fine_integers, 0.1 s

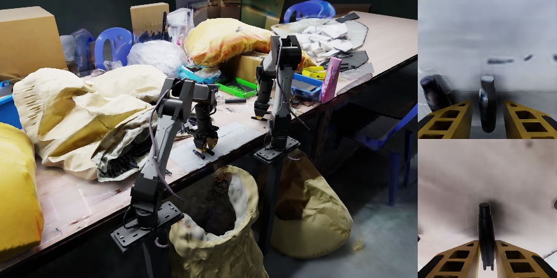R 228 -458 23, 6 5 -100, -49 87 1, 13. L 189 -85 19, -18 2 -98, 0 -100 -2, 29. Camera -607 595 736, 64 -55 -54, -65 -76 0
22757,-45811,2270,-7799,29653,503,1328,18868,-8454,1850,-31062,6,2855,2871

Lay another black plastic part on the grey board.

22757,-45810,2270,-7811,29643,484,539,19122,-8749,5389,-31767,204,2256,2938
